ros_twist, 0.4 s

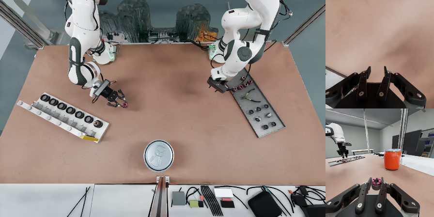R 505 -251 148, 52 82 -25, 84 -54 -2, 36. L 377 375 126, -2 -6 -100, -64 -77 6, 48. Camera 818 25 943, -33 -2 -94, 0 100 -2

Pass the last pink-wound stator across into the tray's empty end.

right_twist: {linear: {x: -0.055, y: 0.274, z: -0.011}, angular: {x: 0.00, y: 0.00, z: 0.41}}
right_gripper: {position: 0.000}
left_twist: {linear: {x: 0.075, y: -0.265, z: 0.047}, angular: {x: 0.06, y: -0.03, z: 0.43}}
left_gripper: {position: 0.048}
